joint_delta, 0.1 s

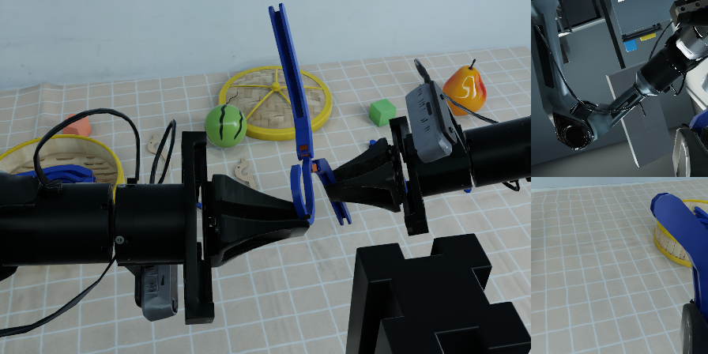R joints 11 80 -49 80 62 -112, 266 -62 241, 21 92 -35, 98 -21 3, 12. L joints -22 64 -47 -87 68 -60, 152 16 330, -2 -99 -13, 94 -6 32, 6. Camera -111 76 647, 70 -11 -71, -16 -99 0

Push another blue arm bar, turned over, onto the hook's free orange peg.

R501498500502506497488 L500500500500500500494
